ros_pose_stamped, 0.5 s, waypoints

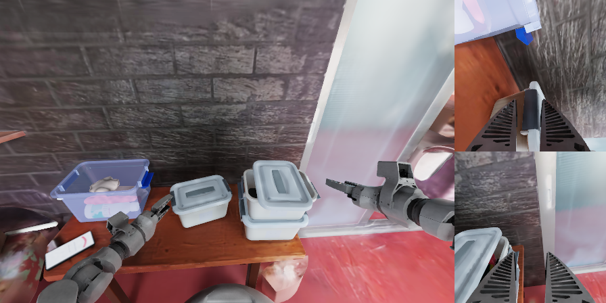R 345 -358 285, 87 8 -49, 1 -99 -15, 59. L 403 255 127, 93 -29 -24, 14 -32 94, 48. Base. Camera -114 24 703, 84 -1 -54, -1 -100 1
right_pose: {position: {x: 0.3453, y: -0.3581, z: 0.2853}, orientation: {x: -0.862, y: 0.032, z: -0.501, w: 0.065}}
right_gripper: {position: 0.0592}
left_pose: {position: {x: 0.4026, y: 0.2555, z: 0.1268}, orientation: {x: 0.690, y: 0.377, z: 0.428, w: 0.446}}
left_gripper: {position: 0.0484}
base: {forward: 0.0000, left: 0.0000, turn_left: 0.000}

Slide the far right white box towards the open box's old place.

right_pose: {position: {x: 0.3453, y: -0.3580, z: 0.2851}, orientation: {x: -0.862, y: 0.031, z: -0.502, w: 0.065}}
right_gripper: {position: 0.0604}
left_pose: {position: {x: 0.3401, y: 0.2726, z: 0.1732}, orientation: {x: 0.688, y: 0.377, z: 0.428, w: 0.449}}
left_gripper: {position: 0.0640}
